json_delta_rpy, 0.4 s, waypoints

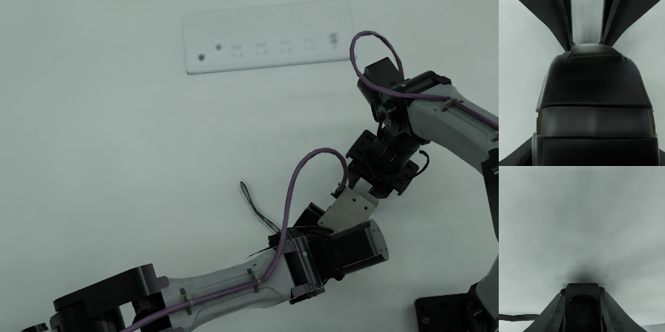R 213 -173 25, -36 32 -88, -68 -73 2, 23. L 156 -120 40, 37 -33 -87, -66 -75 1, 48. Camera 48 24 1053, 21 -2 -98, -10 -100 0

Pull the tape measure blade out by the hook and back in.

{"right": {"position": {"x": 7.7, "y": -9.3, "z": -1.6}, "rotation": {"roll": 0.1, "pitch": 0.0, "yaw": 0.5}, "grip": 0.40}, "left": {"position": {"x": -0.2, "y": -0.1, "z": 0.2}, "rotation": {"roll": 0.0, "pitch": -0.1, "yaw": 0.0}, "grip": 0.05}}
